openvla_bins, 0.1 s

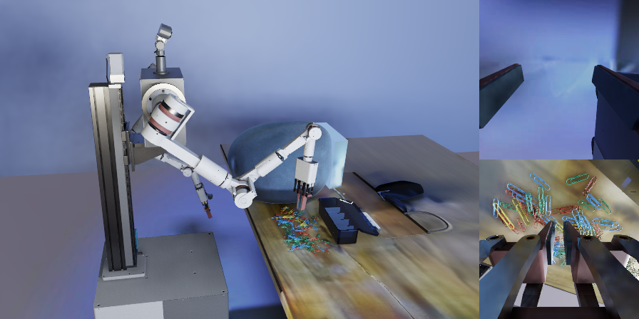R 244 182 1870, -9 95 30, 62 29 -73, 11. L -169 313 2668, 30 88 38, 18 34 -92, 78. Base. Camera 873, 0 -94 -34

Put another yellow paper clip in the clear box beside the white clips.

125 130 129 128 133 130 36 128 128 128 128 128 128 255 128 128 128
